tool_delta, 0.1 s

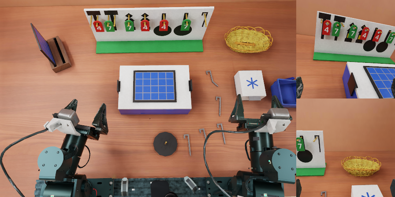R 294 581 189, 6 -3 100, 100 -2 -6, 96. L -180 604 180, 24 7 97, 95 -23 -21, 96. Camera 795, -1 95 32, 100 1 0

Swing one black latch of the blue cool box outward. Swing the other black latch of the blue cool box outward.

R501497501502498497500 L501502502501497500494
